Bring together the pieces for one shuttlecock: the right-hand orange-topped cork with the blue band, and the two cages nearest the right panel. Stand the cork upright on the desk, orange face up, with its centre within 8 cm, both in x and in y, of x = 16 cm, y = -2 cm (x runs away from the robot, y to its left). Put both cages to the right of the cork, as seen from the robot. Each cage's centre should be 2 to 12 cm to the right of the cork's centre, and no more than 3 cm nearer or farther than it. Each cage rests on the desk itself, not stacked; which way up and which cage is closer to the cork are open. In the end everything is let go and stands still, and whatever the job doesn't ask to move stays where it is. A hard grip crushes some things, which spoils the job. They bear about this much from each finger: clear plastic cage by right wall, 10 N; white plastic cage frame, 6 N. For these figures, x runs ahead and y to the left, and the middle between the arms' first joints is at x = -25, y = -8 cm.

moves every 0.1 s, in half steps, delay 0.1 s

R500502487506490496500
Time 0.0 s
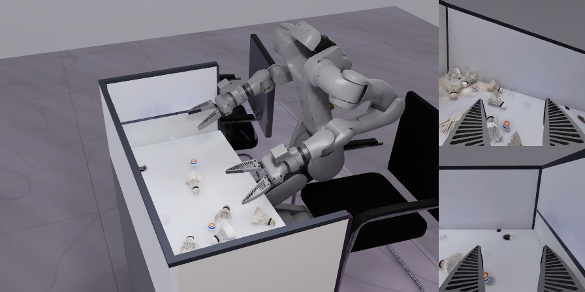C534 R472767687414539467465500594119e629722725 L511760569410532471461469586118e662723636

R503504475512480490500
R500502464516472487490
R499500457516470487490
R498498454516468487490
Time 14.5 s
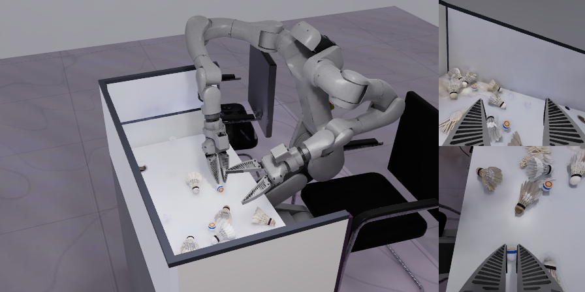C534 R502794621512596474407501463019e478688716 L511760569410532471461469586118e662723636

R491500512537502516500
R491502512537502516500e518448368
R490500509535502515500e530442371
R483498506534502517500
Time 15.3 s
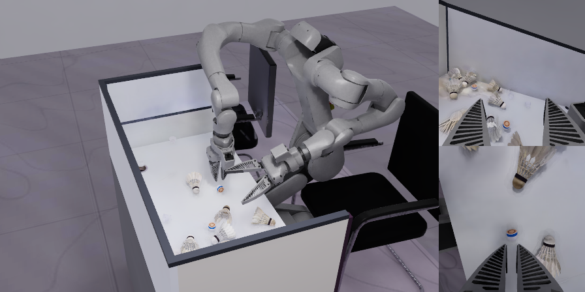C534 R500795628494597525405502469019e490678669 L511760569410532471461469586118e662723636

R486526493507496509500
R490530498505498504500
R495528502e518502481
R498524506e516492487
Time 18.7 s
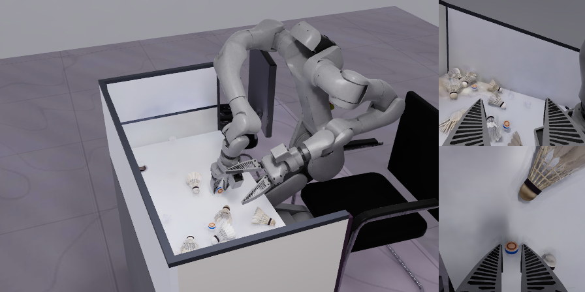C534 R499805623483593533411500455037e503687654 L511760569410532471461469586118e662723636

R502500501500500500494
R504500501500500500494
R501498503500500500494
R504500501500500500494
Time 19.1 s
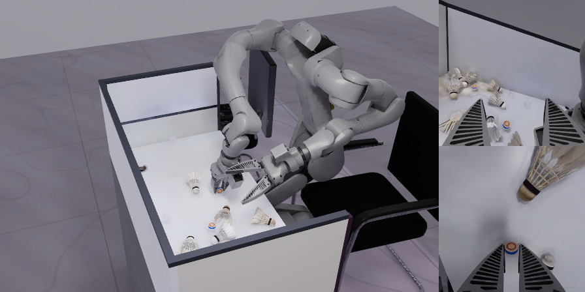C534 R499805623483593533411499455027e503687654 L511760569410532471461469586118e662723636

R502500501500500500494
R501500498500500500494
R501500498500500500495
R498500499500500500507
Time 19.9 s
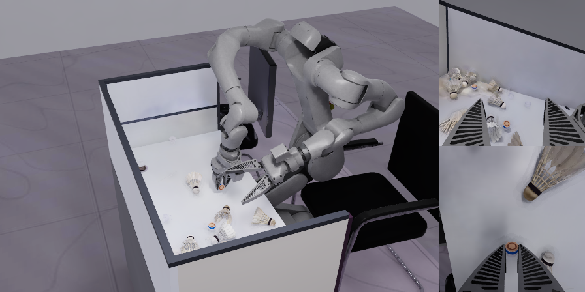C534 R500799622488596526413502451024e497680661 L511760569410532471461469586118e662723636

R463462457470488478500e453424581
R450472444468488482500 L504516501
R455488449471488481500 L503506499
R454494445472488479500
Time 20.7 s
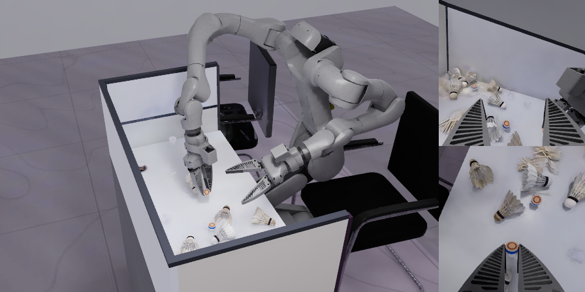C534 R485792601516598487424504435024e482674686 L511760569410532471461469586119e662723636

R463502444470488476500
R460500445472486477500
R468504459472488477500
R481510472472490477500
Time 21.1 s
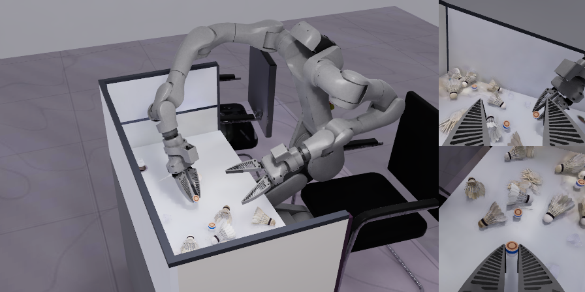C534 R478791591531591472430502428024e480687690 L511760569410532471461469586119e662723636

R491518488474500478500
R496522499474510478500
R504520508473514475500
R503520514473514475500
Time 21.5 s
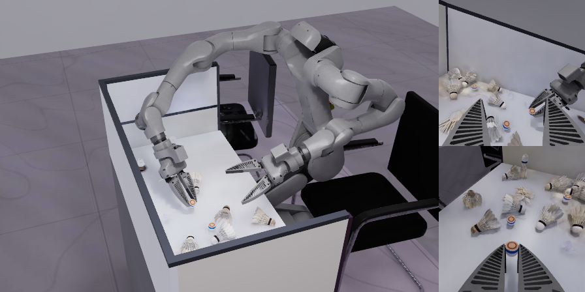C534 R475793587545576453430498429024e482704694 L511760569410532471461469586119e662723636

R506522517475514476500
R510522519477514477500
R509516516485508484500
R507514515488506487500
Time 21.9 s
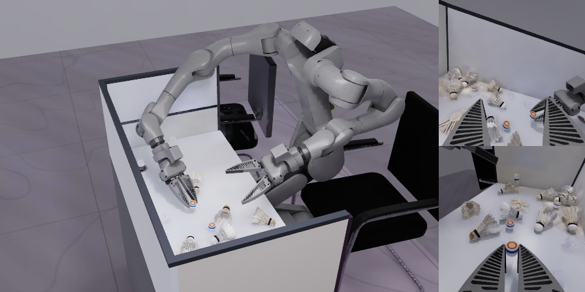C534 R476796589550560438423498436024e485716702 L511760569410532471461469586119e662723636

R507508509485508488500
R509514512488508487500
R505510508489506490500
R505508508488504491500
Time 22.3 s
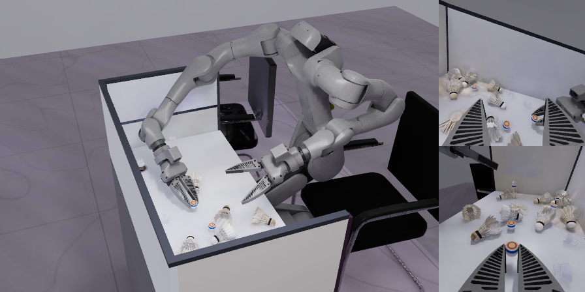C534 R477798591551550430420499440024e488724705 L511760569410532471461469586119e662723636

R508506507489504490500
R508508507491506490500
R509508505492504493500
R505504504493502495500
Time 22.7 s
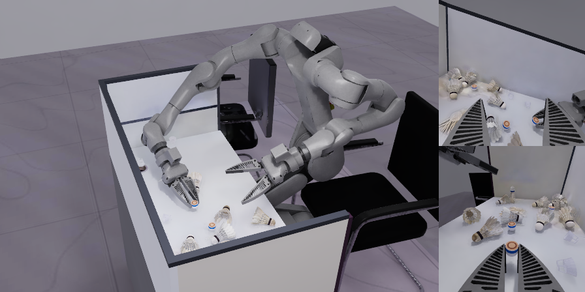C534 R477800592552542425418500443024e492729705 L511760569410532471461469586119e662723636

R504502499
R505498498
R503496497
hold
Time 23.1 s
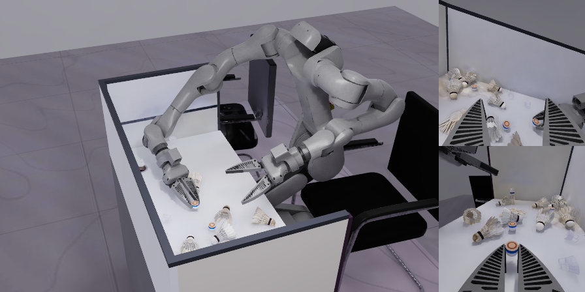C534 R478800593552540424417500444024e494732704 L511760569410532471461469586119e662723636

hold
hold
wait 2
R500508500
R500514500499500502500
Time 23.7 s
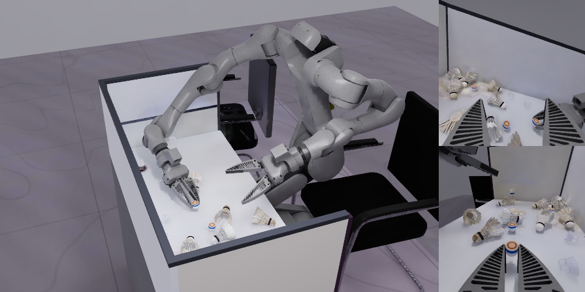C534 R478800593552539424418500443024e494732704 L511760569410532471461469586119e662723636

R503518499e507508492
R502514501
R498506499
R498506499
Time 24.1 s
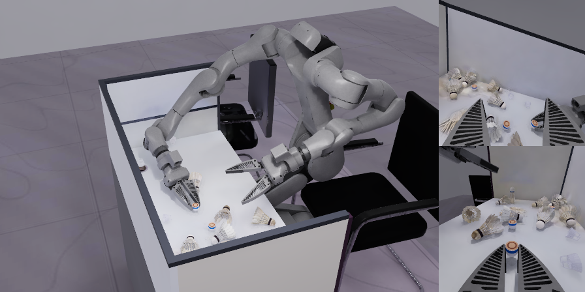C534 R478803593552539424417499444024e496734701 L511760569410532471461469586119e662723636

R500512500501500503500
R500512500e512512491
R501512503
R504518508
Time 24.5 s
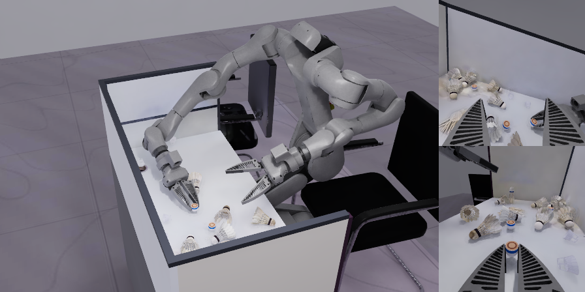C534 R477803592551539423417497444024e497735699 L511760569410532471461469586119e662723636

R507514505
R503508503
R501506503
R501506504
R502506505
R501504503
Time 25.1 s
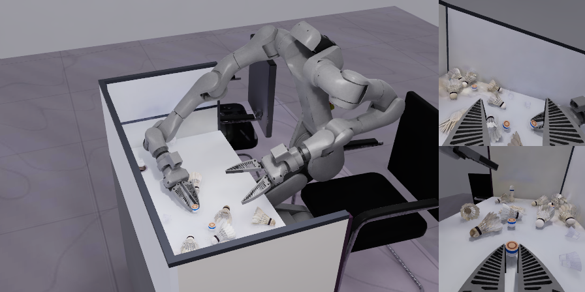C534 R478804592551540424417498444024e499736698 L511760569410532471461469586119e662723636

hold
hold
hold
hold
hold
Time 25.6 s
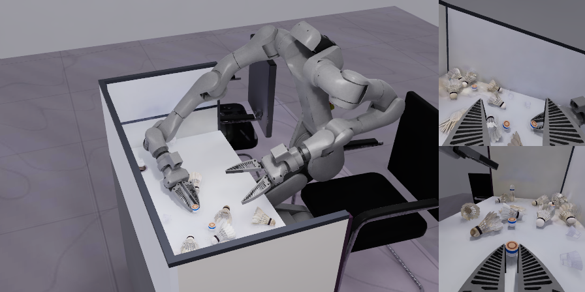C534 R478804592551540424417498444024e498736698 L511760569410532471461469586119e662723636

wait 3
R500504500
R500506500
R504502499498500499523
R505500498498500499523
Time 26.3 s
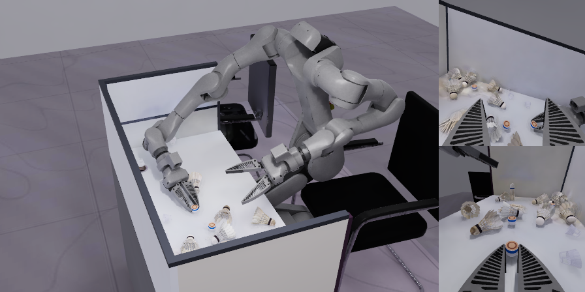C534 R478805593551541424418498443028e499737696 L511760569410532471461469586119e662723636

R503498497498500499514
R501496498
R501496498
R501496496
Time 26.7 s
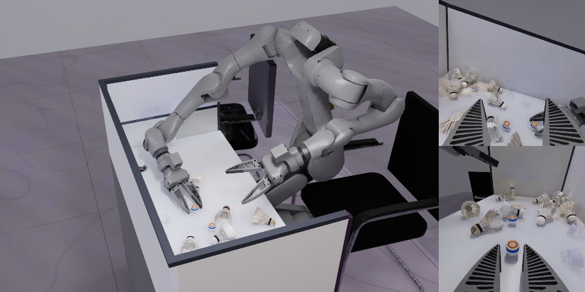C534 R478806593551541424418498443046e500737696 L511760569410532471461469586119e662723636

R501498498
hold
hold
Re495498507
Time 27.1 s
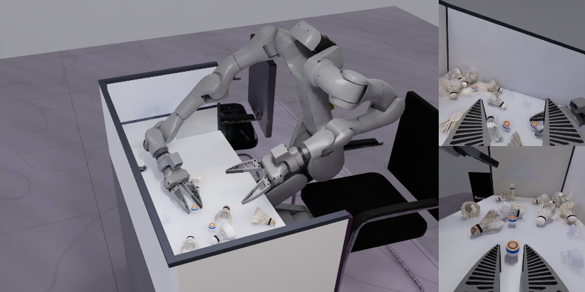C534 R478806593551541424418498443046e500737696 L511760569410532471461469586119e662723636

Re495498509
Re495498509
R496468501507496505500
R490438503516494508500
R464428529528494517500e400360604
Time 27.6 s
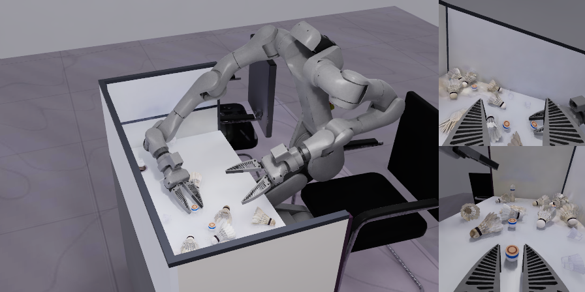C534 R479803591552542425418499442046e496733700 L511760569410532471461469586119e662723636

R440428548532498522500e421358577
R427448554530502524500
R431474556527504520500
R439486550524504517500
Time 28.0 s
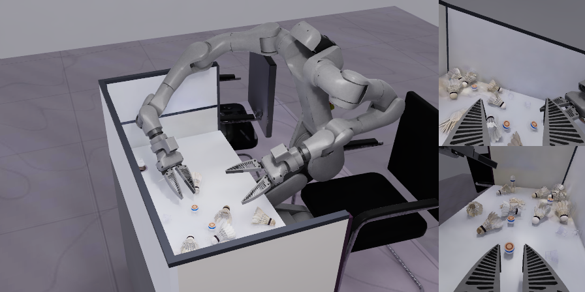C534 R470792600547561436419500441046e482710714 L511760569410532471461469586119e662723636

R441488551524504517500
R440490555523504519500
R438488554523504519500
R443494558522506515500
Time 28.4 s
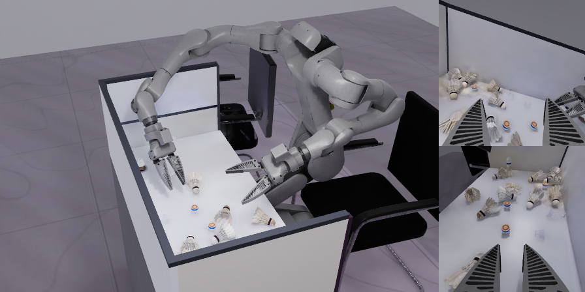C534 R460790609538575445418500443046e480699717 L511760569410532471461469586119e662723636

R445500563523508513500e498470518
R447506568523510513500e499474519
R451504565521510512500
R449506569521508512500
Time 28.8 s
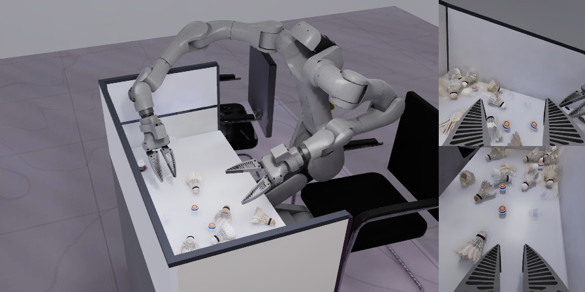C534 R450790621529585455415502448046e479693720 L511760569410532471461469586119e662723636

R447506570521508512500
R463502548516506508500
R465502549516508508500
R458508563519508511500
